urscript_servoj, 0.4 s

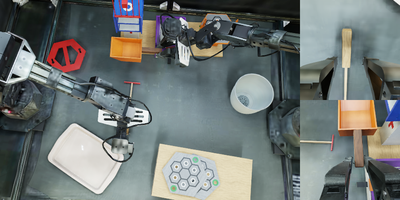R joints -32 15 17 -113 -29 91, 193 26 109, -5 76 -64, 100 7 0, 15. L joints -7 14 25 4 53 77, -28 114 21, 5 3 -100, -5 100 3, 39. Camera -225 24 916, 29 2 -96, 10 -99 1
servoj([-0.5517, 0.2654, 0.3045, -1.9675, -0.5029, 1.5892]) # right
rq_move(196) # right
servoj([-0.1218, 0.2397, 0.4329, 0.0655, 0.9231, 1.3414]) # left
rq_move(102) # left

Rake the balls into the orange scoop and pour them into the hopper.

rq_move(255) # right
servoj([-0.2478, 0.2645, 0.3774, 0.2178, 0.9865, 1.1432]) # left
rq_move(100) # left
